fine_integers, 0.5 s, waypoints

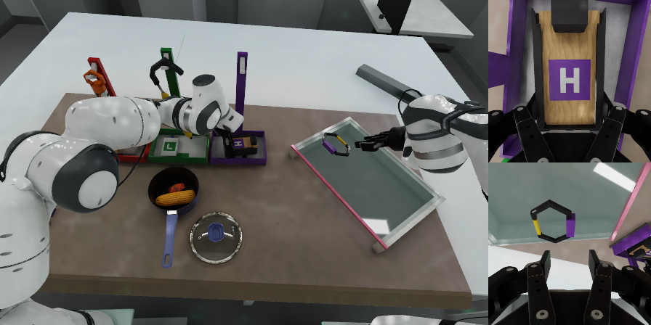R 580 -422 194, 49 41 -77, -57 82 8, 48. L 650 30 37, 5 -26 -96, -98 -19 0, 75. Camera 5 0 851, 57 -2 -82, 4 -100 5
57993,-42242,19448,-7033,23740,3555,4824,64996,2982,3663,22861,-18795,3083,7516

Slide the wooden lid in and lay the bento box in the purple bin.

57894,-42167,19515,-7029,23721,3559,4827,64996,2982,4063,22856,-18819,3104,8759
